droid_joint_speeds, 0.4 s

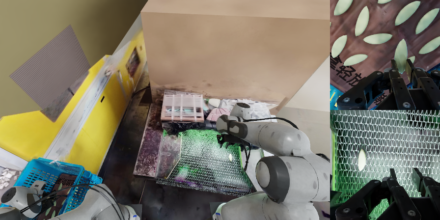R joints 15 -8 -21 -147 3 126 1, 378 -331 141, -22 11 -97, 14 99 8, 32. L joints -53 -39 138 -132 51 154 9, 115 796 -31, 9 1 -100, -59 80 -5, 18. Camera -77 33 1129, 62 1 -79, -2 -100 -3

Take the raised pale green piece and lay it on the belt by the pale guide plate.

[0.00, 0.00, 0.00, 0.00, 0.00, 0.00, 0.00, 0.64, 0.40, 0.19, -0.47, -0.21, -0.12, -0.16, 0.34, 1.00]
